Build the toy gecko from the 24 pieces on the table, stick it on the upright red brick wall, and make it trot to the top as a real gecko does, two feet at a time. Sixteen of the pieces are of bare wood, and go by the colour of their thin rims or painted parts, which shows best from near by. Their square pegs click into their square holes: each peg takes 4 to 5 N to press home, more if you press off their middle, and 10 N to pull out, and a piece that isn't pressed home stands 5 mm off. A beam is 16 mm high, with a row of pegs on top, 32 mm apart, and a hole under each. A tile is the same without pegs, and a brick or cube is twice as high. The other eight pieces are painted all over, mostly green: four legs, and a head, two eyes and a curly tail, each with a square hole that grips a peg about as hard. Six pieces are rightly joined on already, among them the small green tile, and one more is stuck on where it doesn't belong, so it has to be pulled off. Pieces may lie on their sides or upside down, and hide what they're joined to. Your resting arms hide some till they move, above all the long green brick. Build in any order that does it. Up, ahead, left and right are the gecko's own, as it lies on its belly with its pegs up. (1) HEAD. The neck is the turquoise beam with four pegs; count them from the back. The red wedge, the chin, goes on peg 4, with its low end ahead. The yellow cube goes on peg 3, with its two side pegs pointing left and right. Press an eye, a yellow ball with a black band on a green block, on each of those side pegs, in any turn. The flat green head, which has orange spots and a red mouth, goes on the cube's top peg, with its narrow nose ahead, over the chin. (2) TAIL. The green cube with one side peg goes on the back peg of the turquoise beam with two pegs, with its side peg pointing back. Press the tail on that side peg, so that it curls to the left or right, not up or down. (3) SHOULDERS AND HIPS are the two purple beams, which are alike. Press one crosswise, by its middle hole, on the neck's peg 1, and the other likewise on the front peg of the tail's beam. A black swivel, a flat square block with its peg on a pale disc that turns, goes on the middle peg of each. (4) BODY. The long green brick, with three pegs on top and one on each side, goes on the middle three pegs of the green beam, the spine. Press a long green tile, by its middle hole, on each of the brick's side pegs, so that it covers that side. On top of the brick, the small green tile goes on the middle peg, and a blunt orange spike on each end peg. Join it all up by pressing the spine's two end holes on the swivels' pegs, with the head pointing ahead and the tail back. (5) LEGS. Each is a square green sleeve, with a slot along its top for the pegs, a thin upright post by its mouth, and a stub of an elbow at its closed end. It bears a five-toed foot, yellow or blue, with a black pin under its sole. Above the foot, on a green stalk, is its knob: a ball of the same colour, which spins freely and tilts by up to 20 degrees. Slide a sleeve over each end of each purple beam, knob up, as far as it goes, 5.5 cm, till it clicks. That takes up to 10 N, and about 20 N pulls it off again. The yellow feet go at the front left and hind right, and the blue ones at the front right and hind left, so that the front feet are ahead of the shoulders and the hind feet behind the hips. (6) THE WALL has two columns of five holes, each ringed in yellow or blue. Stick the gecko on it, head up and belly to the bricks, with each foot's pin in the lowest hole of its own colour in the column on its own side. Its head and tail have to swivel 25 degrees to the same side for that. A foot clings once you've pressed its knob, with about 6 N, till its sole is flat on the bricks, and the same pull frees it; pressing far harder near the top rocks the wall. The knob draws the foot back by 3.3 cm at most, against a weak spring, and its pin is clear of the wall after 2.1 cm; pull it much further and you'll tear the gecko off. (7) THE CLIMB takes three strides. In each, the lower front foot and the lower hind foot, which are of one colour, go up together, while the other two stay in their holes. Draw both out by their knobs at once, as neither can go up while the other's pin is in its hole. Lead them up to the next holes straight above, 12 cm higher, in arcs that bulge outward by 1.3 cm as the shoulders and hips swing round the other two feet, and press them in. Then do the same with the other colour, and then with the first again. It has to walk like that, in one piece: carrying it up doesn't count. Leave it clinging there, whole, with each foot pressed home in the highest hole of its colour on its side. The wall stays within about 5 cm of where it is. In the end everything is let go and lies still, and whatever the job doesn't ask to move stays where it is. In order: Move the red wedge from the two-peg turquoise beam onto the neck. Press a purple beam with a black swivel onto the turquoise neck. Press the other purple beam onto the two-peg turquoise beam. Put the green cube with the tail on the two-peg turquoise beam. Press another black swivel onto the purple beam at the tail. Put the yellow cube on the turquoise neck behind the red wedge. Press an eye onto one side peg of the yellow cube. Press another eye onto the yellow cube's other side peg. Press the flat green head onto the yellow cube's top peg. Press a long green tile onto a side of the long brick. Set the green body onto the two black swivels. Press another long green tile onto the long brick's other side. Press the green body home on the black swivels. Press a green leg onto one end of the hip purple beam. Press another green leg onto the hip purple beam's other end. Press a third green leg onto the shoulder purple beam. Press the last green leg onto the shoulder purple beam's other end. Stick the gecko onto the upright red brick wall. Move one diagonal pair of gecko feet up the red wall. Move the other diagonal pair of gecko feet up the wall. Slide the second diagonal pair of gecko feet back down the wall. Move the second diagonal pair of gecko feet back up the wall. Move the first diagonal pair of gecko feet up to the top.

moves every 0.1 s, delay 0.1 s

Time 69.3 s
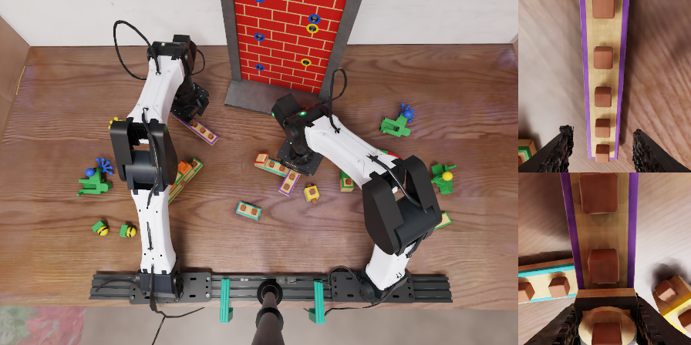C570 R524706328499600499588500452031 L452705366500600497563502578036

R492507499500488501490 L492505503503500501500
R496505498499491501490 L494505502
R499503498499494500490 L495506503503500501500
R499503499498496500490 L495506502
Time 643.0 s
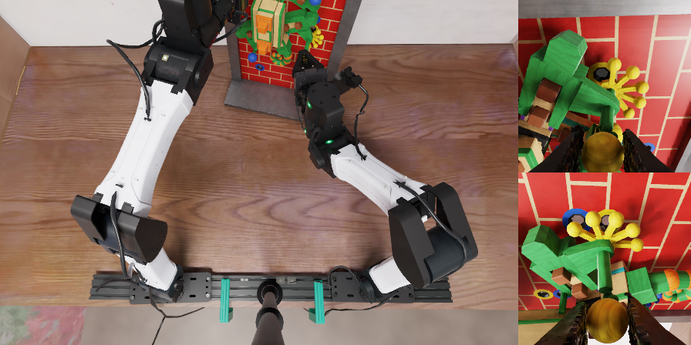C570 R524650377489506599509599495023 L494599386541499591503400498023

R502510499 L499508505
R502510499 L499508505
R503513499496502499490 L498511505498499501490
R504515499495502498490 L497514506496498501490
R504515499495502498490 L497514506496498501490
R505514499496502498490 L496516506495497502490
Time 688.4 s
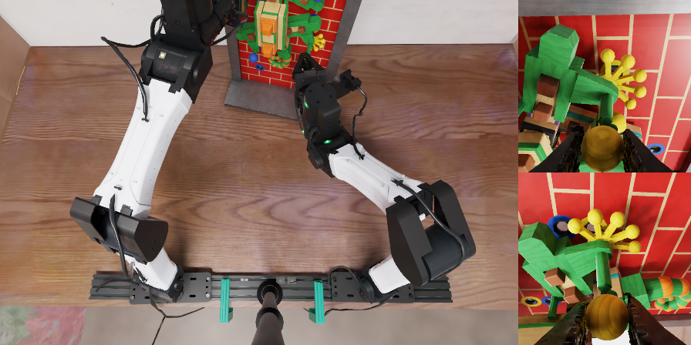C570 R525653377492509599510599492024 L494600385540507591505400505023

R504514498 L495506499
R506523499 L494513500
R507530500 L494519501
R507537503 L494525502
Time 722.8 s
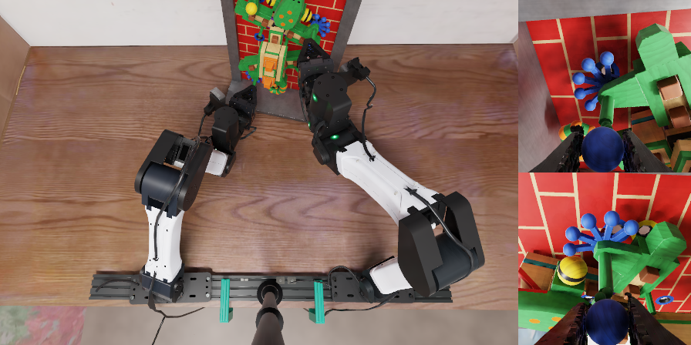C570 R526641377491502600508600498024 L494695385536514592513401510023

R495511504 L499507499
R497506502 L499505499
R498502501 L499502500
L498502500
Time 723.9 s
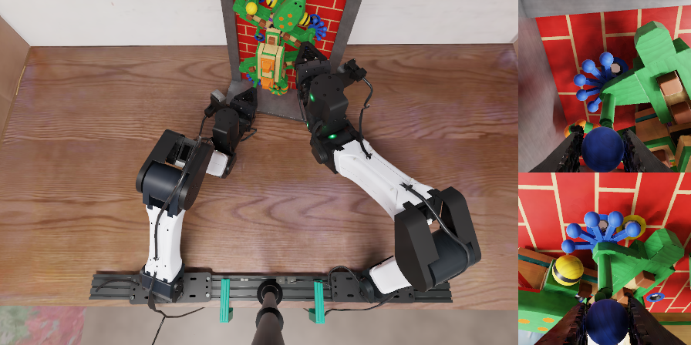C570 R525645378489505599508600496024 L495697384536515592513401511023

hold
R500498502 L499500503
R500498505501500500490 L500500505
R501497506 L500500507
R502495507 L500498508
R503491507 L501495510
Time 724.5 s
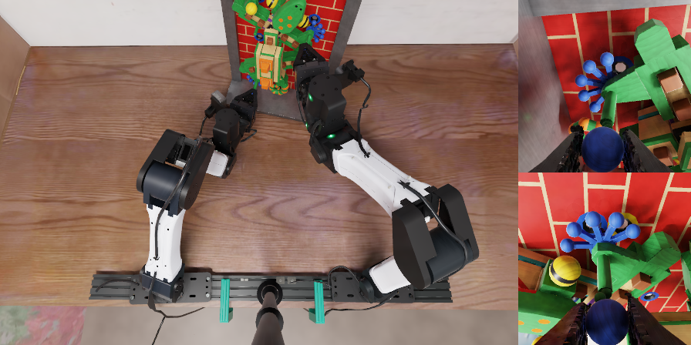C570 R524647378489506599509599495024 L495699384536517592514402512023

R503489508503501501490 L501494512
R503490509 L501494513
R503490509 L501494513
R503490508 L501494511
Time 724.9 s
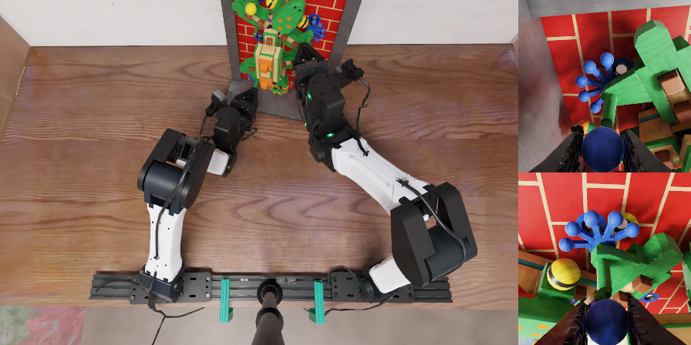C570 R524647379489506599509599495024 L495699385536517592514402512023

R504490508 L501494509
R504490508 L501494507
R504490508 L501493507
R504490508 L501493507
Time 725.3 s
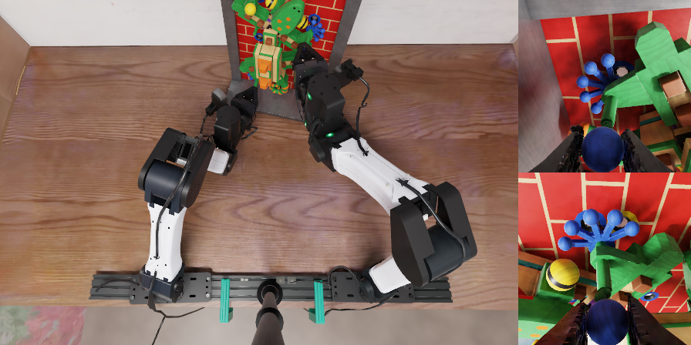C570 R524647379488506599509599495024 L495699386536517592514402513023

R505489508 L501493507
R504489508 L501493507
R504489508 L501493507
R505489508 L501493507
R505489508 L501492506
R505489508 L501492505
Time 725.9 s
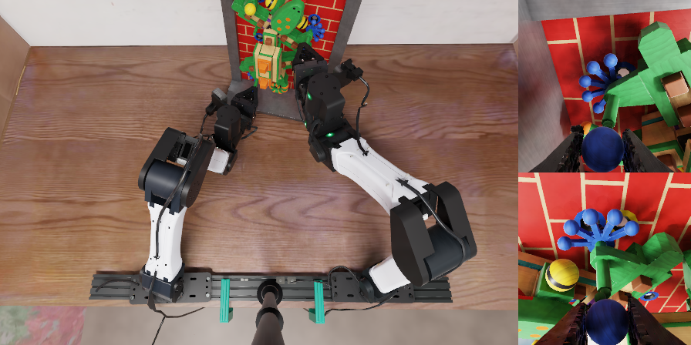C570 R524647379488506599509599495024 L495699386536517592514402513023

R505489508 L501492505
R505489508 L501492505
R505486507504502501490 L501490506504500499490
R505482506505502502490 L500488506504499498490
R506480506506503502490 L500487506505499498490
R506479506507503503490 L500487506505499498490
R507481506506503502490 L499488505504499498490
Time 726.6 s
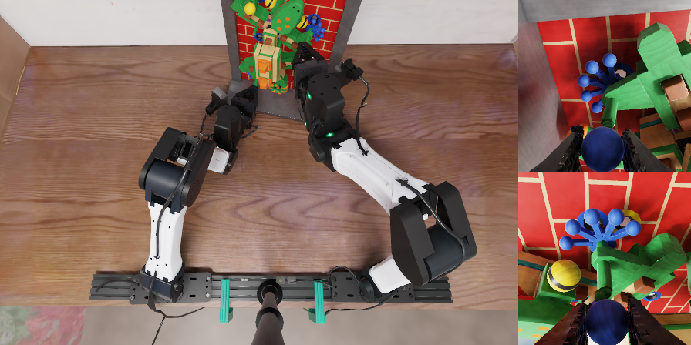C570 R524646379488505599508600496024 L495698387536515592514402511023

R507485505504502502490 L498491503
R507487506503502501490 L498493502
R507489506503502501490 L498494501502499499490
R507489506503502501490 L498494501
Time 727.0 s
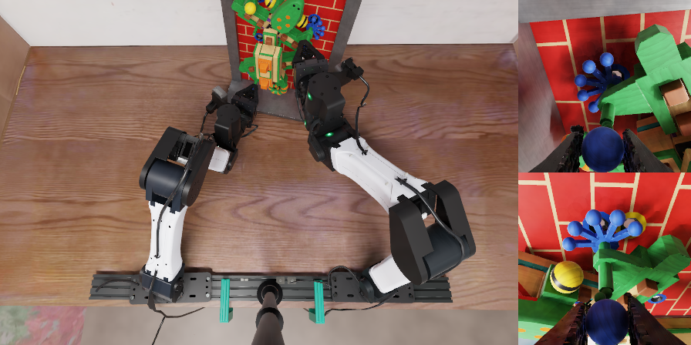C570 R524645379489504599508600497024 L495698388536515592513401510023

R507489506503502501490 L498494501
R507489506503502501490 L498494501
R507489506503502501490 L498494501
R507489504502502501490 L498495501
R505491502 L498496501
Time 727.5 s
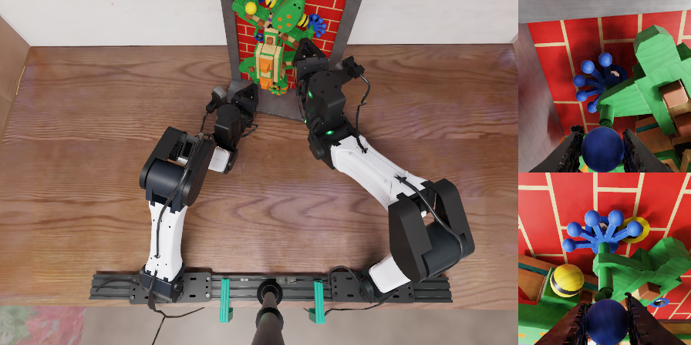C570 R525645381490503599507600498024 L495697388536514592513401510023

R502492500 L498496501
R502493500 L498496501
R502492500 L499496501
R502493500 L499496501
R502493500 L499497500
R501493500 L499497500
R502493500 L499497500
R501494499 L499497500
R501494499 L500497500
R501494499 L500497500
R501494499 L500497500
R501494499 L499497500
R501494499 L499497500
R501494499 L499497500
R501494499 L500497500
R501494499 L500497500
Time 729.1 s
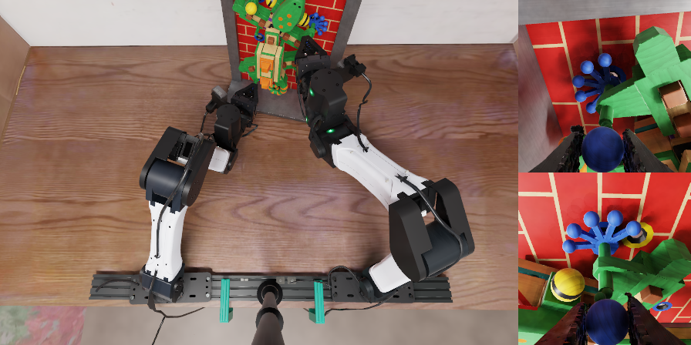C570 R525644381490502600507600498024 L495697388535513593513401509023

R501495499 L500497500
R501495499 L499498500
R506498505502502500490 L500495505501499499490
R511501510502504500490 L501492511503499499490
R516501513501506500490 L502488514504498498490
R521501515501507500490 L502485516505498498490
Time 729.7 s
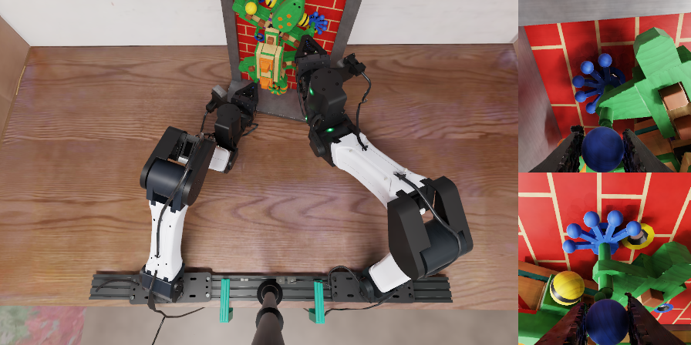C570 R525644382490502600507600499024 L495697389535513593513401509023

R525501514501509500490 L500482514505498498490
R525501510501509499490 L500479514506498498490
R524501508500509499490 L499479510506499498490
R524501508500509499490 L499479508506499498490
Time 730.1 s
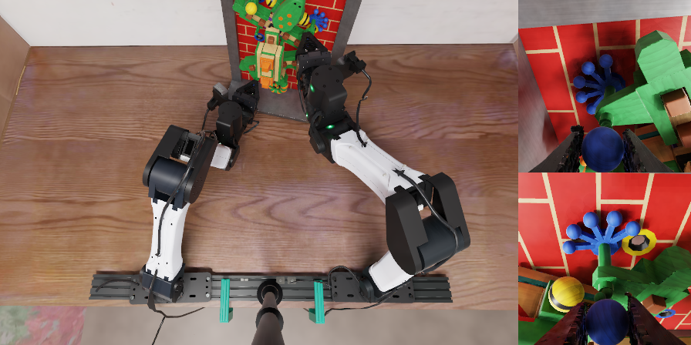C570 R526644384491502600506600499024 L496697391534512593512401508023

R519501507501507499490 L500484506504499498490
R515500506501506499490 L501488504503500499490
R512500505500505499490 L502490503502500499490
R511500504500504499490 L502491502
R508500503501503499490 L502494501501501500490
R505500502501502499490 L502497501
R503500501500501499490 L503499500499501500490
R500499501500500499490 L503501499
R501499501 L502501499
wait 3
R496499496501499499490 L501504495498501501490
R491499492501497499490 L501507490497502501490
R491499492 L501507490497502501490
R492499488 L500507486496502501490
R493499485 L499507483496502501490
R493499485 L499507483497502501490
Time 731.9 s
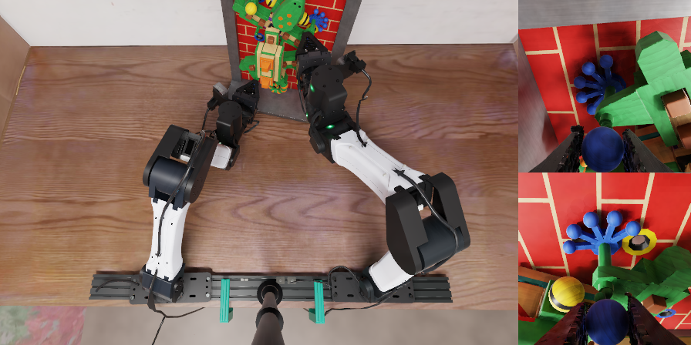C570 R526644384491502600506600499024 L496697390535512593513401508023

R493498482 L499505483497501501490
R494498479500498499490 L498504483
R494498479 L498503484498501501490
R495497480501499500490 L498503486
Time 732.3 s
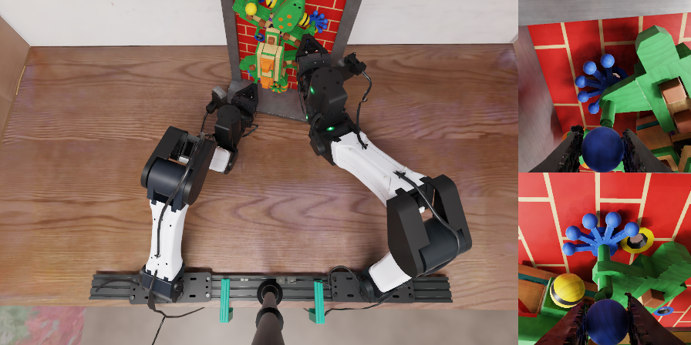C570 R526644382490502600506600499024 L495698388535513593513401509023

R497499483 L499503486
R500499486501501499490 L499501489498500500490
R502499489 L499499491
R502499490 L499499492
